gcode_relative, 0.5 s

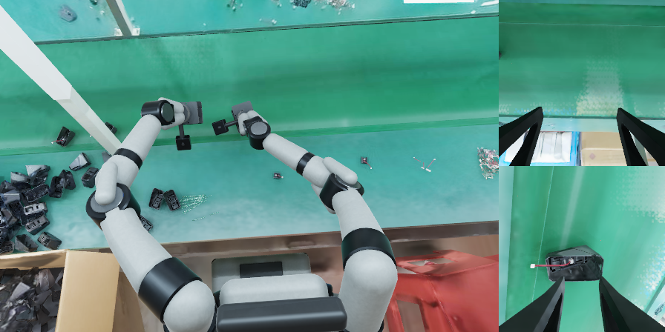R 603 48 58, 46 15 -88, 83 27 48, 34. L 587 229 140, 47 1 -88, -3 100 0, 75. Camera 39 36 1120, 34 0 -94, -5 -100 -1

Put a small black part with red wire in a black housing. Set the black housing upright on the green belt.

T1 G91 G1 X-5.0 Y0.3 Z12.8 A0.0 B0.4 C0.1 S44.5
T2 G91 G1 X0.0 Y0.0 Z0.0 A0.0 B0.0 C0.0 S75.7
